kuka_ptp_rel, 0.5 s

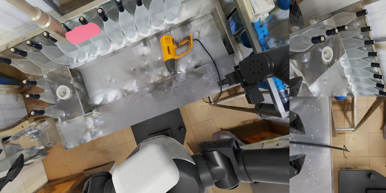R joints 1 -127 21 -112 47 -59 15, 241 -489 146, -9 -7 -99, -1 100 -7, 39. L joints 45 56 100 -116 24 64 -93, 275 557 406, 72 -39 -58, -49 -87 -2, 92. Camera 287 -98 921, 4 8 -100, -33 -94 -9

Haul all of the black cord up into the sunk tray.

R: PTP_REL {A1 6.57, A2 5.32, A3 1.38, A4 0.97, A5 -0.73, A6 7.54, A7 5.22}
R: GRIP(38.4)
